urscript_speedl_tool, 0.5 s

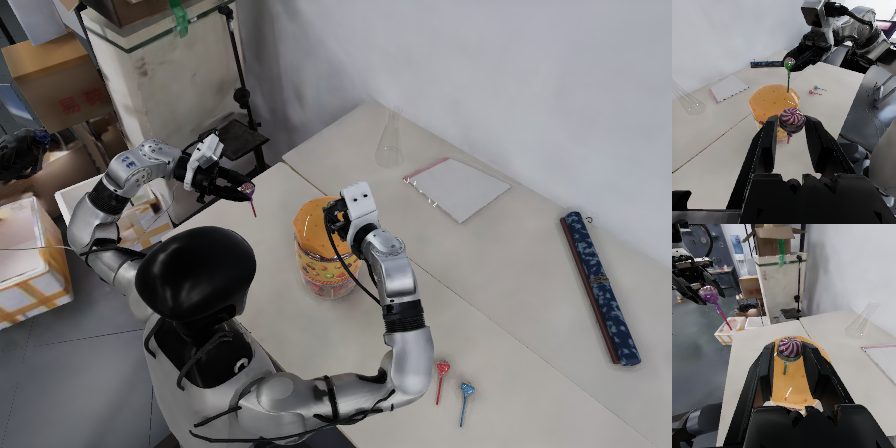R -1 654 572, -51 25 82, 86 5 52, 26. L -164 637 598, 94 32 -15, -15 -1 -99, 26. Camera 947, 0 78 63, 100 0 0

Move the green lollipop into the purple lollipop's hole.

speedl(in_tool([-0.003, 0.001, 0.000, 0.00, 0.01, 0.00]), a=5) # right
rq_move(255) # right
speedl(in_tool([0.000, 0.000, 0.000, 0.00, 0.00, 0.00]), a=5) # left
rq_move(255) # left
